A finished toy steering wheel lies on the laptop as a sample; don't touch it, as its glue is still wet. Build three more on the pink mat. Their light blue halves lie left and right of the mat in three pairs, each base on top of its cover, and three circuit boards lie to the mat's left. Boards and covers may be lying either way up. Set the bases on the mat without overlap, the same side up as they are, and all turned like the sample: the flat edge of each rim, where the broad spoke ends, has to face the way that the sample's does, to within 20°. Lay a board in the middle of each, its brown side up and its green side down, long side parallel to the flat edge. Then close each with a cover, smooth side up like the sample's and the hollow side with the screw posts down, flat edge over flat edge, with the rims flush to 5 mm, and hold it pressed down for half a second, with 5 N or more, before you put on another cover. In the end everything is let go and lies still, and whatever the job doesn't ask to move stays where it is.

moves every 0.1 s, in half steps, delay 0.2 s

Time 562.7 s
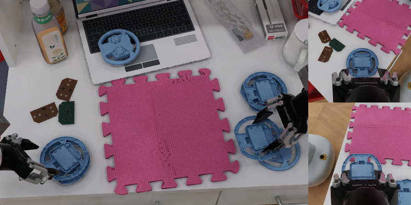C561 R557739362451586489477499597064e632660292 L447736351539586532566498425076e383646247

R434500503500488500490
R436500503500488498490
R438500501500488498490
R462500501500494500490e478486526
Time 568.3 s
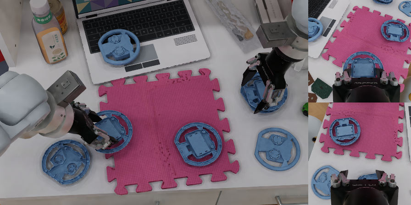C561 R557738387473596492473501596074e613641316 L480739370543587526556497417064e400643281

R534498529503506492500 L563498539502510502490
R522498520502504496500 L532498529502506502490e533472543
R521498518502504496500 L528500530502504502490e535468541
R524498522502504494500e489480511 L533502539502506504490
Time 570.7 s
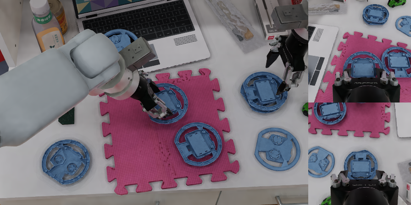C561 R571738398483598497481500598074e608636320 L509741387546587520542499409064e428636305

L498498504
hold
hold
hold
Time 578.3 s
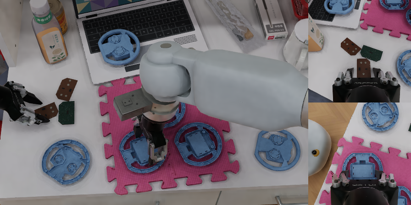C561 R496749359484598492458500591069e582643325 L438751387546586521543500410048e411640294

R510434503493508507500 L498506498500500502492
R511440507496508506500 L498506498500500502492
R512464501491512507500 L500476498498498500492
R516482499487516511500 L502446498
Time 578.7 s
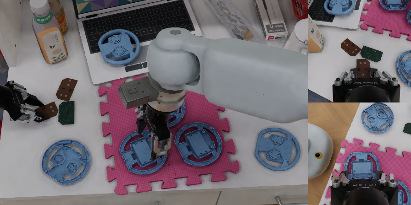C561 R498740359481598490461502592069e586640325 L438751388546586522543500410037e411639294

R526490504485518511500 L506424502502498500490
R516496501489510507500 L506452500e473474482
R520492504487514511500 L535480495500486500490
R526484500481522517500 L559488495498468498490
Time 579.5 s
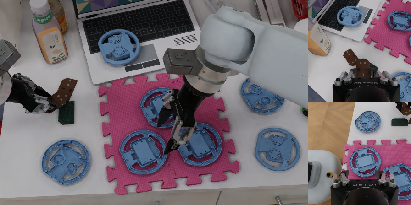C561 R506733359460588476484518597069e602644320 L447739388538587532564500423036e401632286

R538486505478526518500 L573500488500466498490
R538486505478528518500 L575498490500468498490
R538484505476528518500 L571498492498466498490e517516513
R538486505477526516500e536506477 L575498494498466498490e526512524
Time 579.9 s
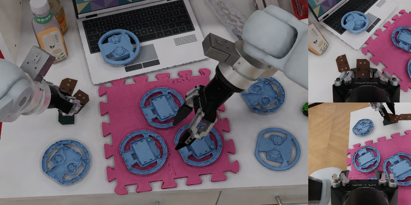C561 R513730360443578472499533594069e611646315 L460739388527587542583501444036e400636284

R538486507479526516500e536504477 L571496496500468500490
R540488507479526516500 L571498496502466500490
R540488507476528518500 L569498495500466500490
R538488505476528518500 L571498494500466498490e551510540
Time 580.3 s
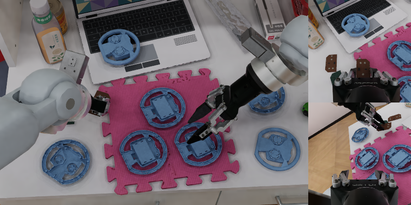C561 R520726360429564472510549587069e619649310 L473739387515587547595500469036e405641288

R538486505479526516500 L560496499502468498490e551504538
R538486505477526516500e532500472 L554498498500472500490
R538484505476526518500e530498474 L548500498500472500490
R542492505479526516500 L546500500500472500490
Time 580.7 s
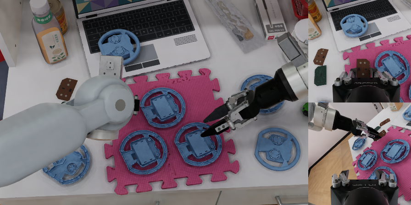C561 R528722361414547479519567572069e627652302 L487739386502587550600500496036e417645296

R540490505479526516500 L542500499500474500490
R538488503477526516500 L540500501500476500490
R536486503476526518500 L536502501500478498490
R536486503478526518500e529496468 L532500501500478498490
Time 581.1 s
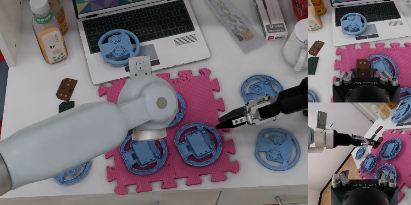C561 R536719363406533490522580556069e633653296 L496739386492587549599501515036e428650301

R536488503479526516500e528490470 L528500500500480500490
R538490501477524516500 L532500501500482500490
R536488499476524518500 L528502500500482500490
R536490499477526516500 L524502502500482500490
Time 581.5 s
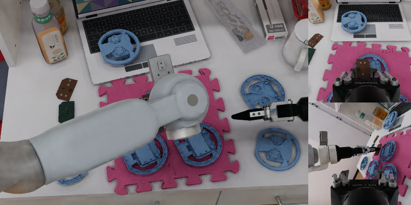C561 R542715364402521503520589541069e638653290 L502739386486586548596500528036e436652304

R534486501477524516500 L522502502498484500490
R534486501478524518500e524484472 L522500500498484500490
R518492499487514511500e513482489 L512500501500490500490
R517500493487510507500 Le505480508
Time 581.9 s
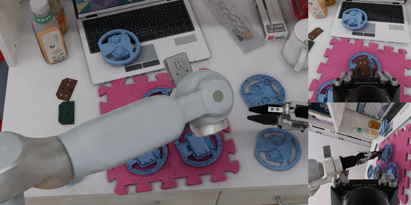C561 R550712366402509519513597522069e643653282 L508739386480587546592500539036e445653306

R518486503487516511500 L494502502e497474510
R522492500487516509500 L495496508
R510494497494508506500 L498498504
R508494499494506506500
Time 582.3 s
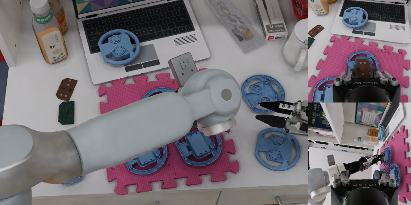C561 R554711366404505529508599511069e646651279 L509739385479587545591501542036e448651307

R512492503491508507500e506484500
R514494501491510507500e506482500 Le499478508
R512494501494508506500 Le499474510
R512494499491508507500 L500494504
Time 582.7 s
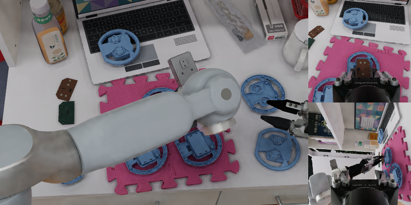C561 R557710366406502535504600505069e648649277 L509739385479587545591500542036e448651307

R508494501494506506500 L502500500
hold
hold
hold
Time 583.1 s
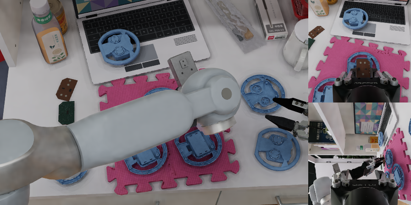C561 R559709366408500539500600500069e649647276 L509739386479587545591500542036e448649308

hold
hold
hold
hold
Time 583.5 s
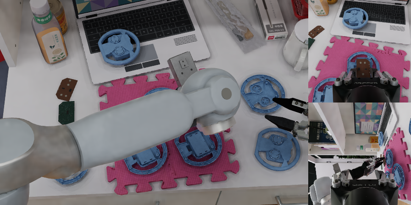C561 R558709366408500539500600500069e649647275 L509739386479587545591500542036e448648308

L495514510
L490528521
L487532513
L490528501
L498516498
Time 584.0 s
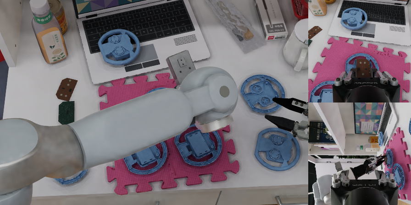C561 R558709366408500539500600500069e649647275 L508742388479586546591500542036e449649308

L500510498
L500506500500500500514
L500506498500500500507
L500504496
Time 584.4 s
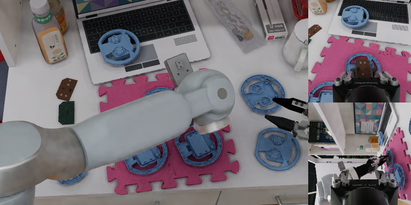C561 R558709366408500539500600500069e649647275 L507744389479586546591500542037e450650308

L500504496
L500504496
L498504496
L500492498
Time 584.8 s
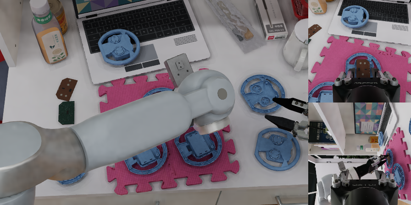C561 R558709366408500539500600500069e649647275 L507745389479586546591500542043e450650308

L498482500
L492466501
L488454501
L468466497500506498500
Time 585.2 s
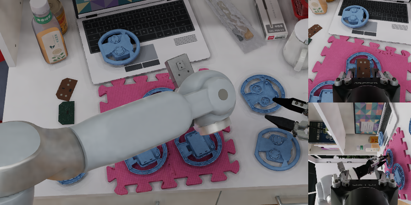C561 R558709366408500539500600500069e649647275 L507743388479587545591500542043e448649308

L450484494500512498500
L430496492500512500500
L435496491500514500500
L433498489500514500500
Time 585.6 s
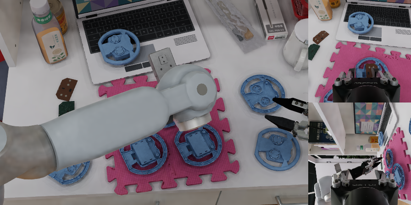C561 R558709366408500539500600500069e649647275 L499738387481587546593500538043e438646306

L454496492500508500500
L456496493500510500500
L448496492500514500500
L420500492500512500500
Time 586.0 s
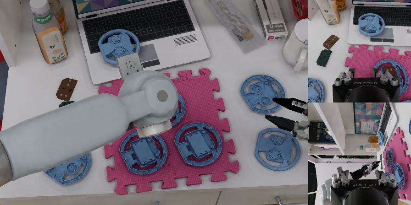C561 R558709366408500539500600500069e649647275 L487738385485587547595500530043e425644302

L452498494500508500500
L452496492500508500507
L446496492500512500507
L420498492500512502506e440498451
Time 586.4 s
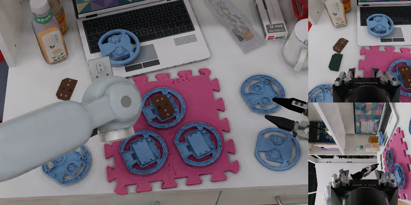C561 R558709366408500539500600500069e649647275 L475738384489587548597500522044e414641296

L454498494500508500500e461506465
L463504491500506498500
L462504493500510498500
L452508492500506500500
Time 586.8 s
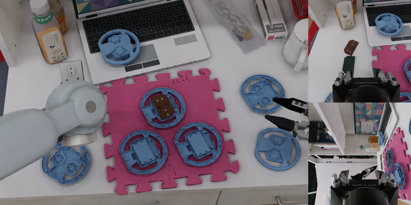C561 R558709366408500539500600500069e649647275 L463738383492587549599500515050e405640288

L468510495500504500500
L478512496500506500500
L478514496
L478514496
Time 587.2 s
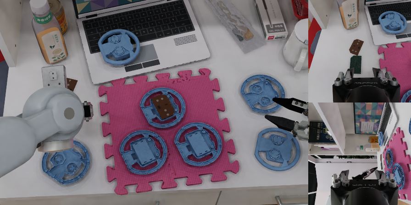C561 R558709366408500539500600500069e649647275 L456740382495587550599500510050e401639284

L484510497500502500500
L482508499
L482510497
L484510497498502500500
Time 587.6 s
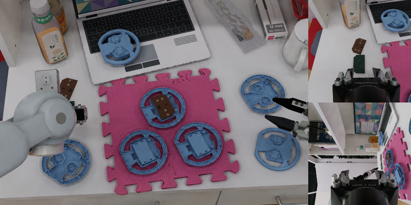C561 R558709366408500539500600500069e649647275 L453742381496586550600500508050e399639282

L486510497
L486504499
L494502500
hold
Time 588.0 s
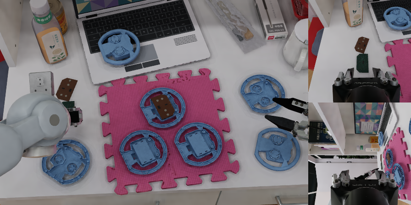C561 R558709366408500539500600500069e649647275 L451744381497587550600499507050e398639281

hold
hold
R470500498500500500481 L497516508500502500500
R440500495500500500481 L499530514
R448496494500500502486 L499526510
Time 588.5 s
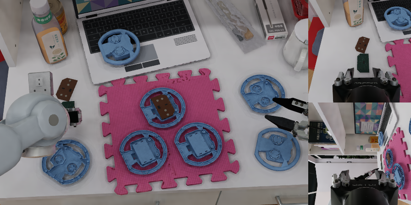C561 R558709366408500540500600500066e649647276 L451744381497587550600499507050e398639281

R450496494 L499516508
R442500495 L497514512
R426496492 L499516510
R430496492 L497516510
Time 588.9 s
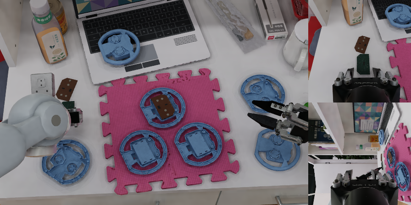C561 R548709366409501541501600500050e648649277 L450749383497587550600499506050e400641283

R438498493 L499512508
R442498493 L500510506
R446498494 L500504504
R448498494 L500504500
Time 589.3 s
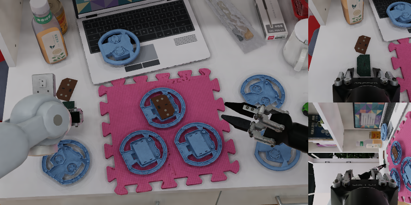C561 R535709365408500540500600500050e646651280 L450751385497587550600499506050e402642284

R452498494 L500504498500500500478
R454498496 L500504498500500500478
R460498497 L500504496500500500484
R462498497 L498504496498500502492
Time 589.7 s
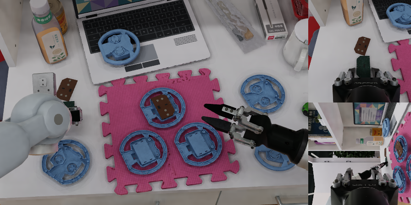C561 R525709364408500540500600500050e643654282 L450751386497586550600499506041e402642284

R470500498 L502476496498500498492e492482497
R474500496e492518499 L504444496500500496492
R476500498e492518497 L506420504502500496490
R484498499 L509442507
